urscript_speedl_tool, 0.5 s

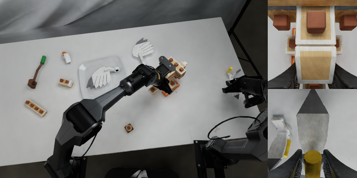R 402 748 346, -12 84 53, -95 6 -32, 27. L 91 740 360, 38 87 32, 63 1 -78, 31. Camera 840, -5 92 40, 100 6 0

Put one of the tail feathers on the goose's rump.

speedl(in_tool([-0.044, 0.124, -0.011, -0.28, 0.16, -0.58]), a=5) # right
rq_move(255) # right
speedl(in_tool([-0.060, 0.010, -0.035, -0.35, -0.01, 0.60]), a=5) # left
rq_move(255) # left
